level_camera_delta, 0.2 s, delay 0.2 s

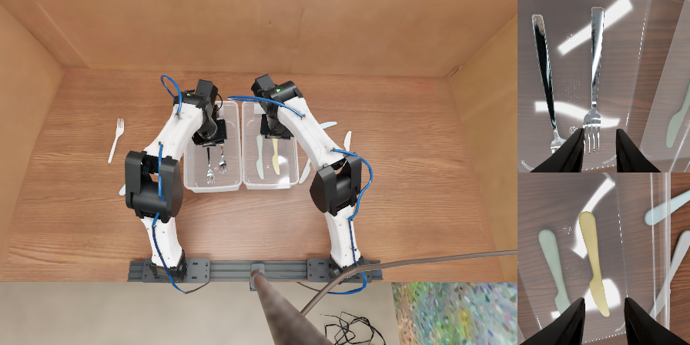R 99 775 392, 14 98 11, 99 -13 -11, 31. L -101 809 377, 20 98 4, 97 -20 13, 24. Camera 899, 4 95 32, 100 -4 0

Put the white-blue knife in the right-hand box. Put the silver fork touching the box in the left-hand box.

R536463521508533510501 L445436520501486493501
